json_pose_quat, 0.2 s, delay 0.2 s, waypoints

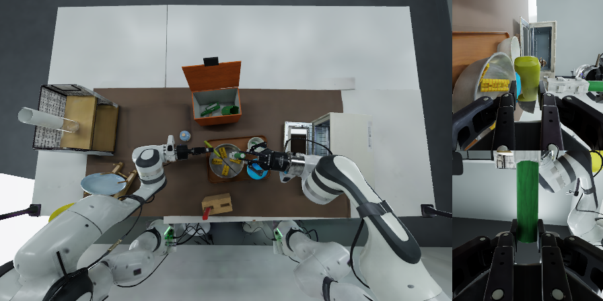R 467 -77 326, 16 99 -4, -99 16 -3, 24. L 505 61 153, 10 -97 -20, -3 -21 98, 30. Camera 435 -17 874, 9 0 -100, 0 -100 0
{"right": {"position": [0.467, -0.077, 0.326], "rotation": [0.532, -0.476, 0.543, 0.442], "gripper": 0.024}, "left": {"position": [0.505, 0.061, 0.153], "rotation": [0.630, 0.775, 0.021, 0.049], "gripper": 0.030}}

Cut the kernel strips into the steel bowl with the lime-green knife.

{"right": {"position": [0.538, -0.100, 0.373], "rotation": [0.549, -0.503, 0.549, 0.379], "gripper": 0.000}, "left": {"position": [0.520, 0.092, 0.166], "rotation": [0.631, 0.774, 0.020, 0.050], "gripper": 0.000}}
